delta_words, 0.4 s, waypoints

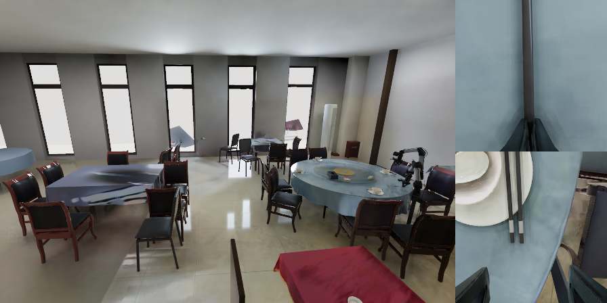R 2875 1130 3398, -3 99 16, 99 1 17, 59. L 2613 1299 2894, -30 95 3, 24 5 97, 6. Camera 1235, 0 25 97, 100 0 0

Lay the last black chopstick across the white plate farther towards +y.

R right 6 up 15 near 8 tipnear 1 tipright 1 open 1 L left 34 up 48 near 12 tipnear 1 ccw 1 tipleft 1 close 6
